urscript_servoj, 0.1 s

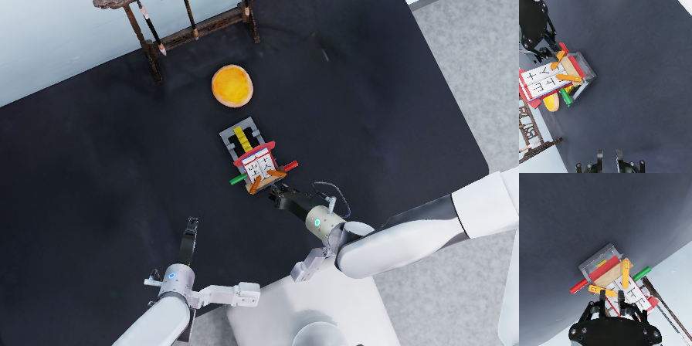R joints 87 34 -121 -118 -34 39 39, 411 -14 103, 61 32 -72, 19 82 53, 19. L joints -93 69 127 -126 10 31 -22, 391 195 109, 57 -27 -78, -66 42 -62, 21. Camera 332 64 1274, 11 -4 -99, -34 -94 0
servoj([1.5139, 0.5854, -2.1043, -2.0561, -0.5885, 0.6846, 0.6875]) # right
rq_move(184) # right
servoj([-1.6250, 1.2074, 2.2156, -2.2062, 0.1690, 0.5485, -0.3757]) # left
rq_move(179) # left

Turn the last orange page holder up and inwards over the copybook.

servoj([1.5025, 0.7483, -2.0773, -2.0805, -0.5252, 0.6103, 0.6024]) # right
rq_move(179) # right
rq_move(178) # left
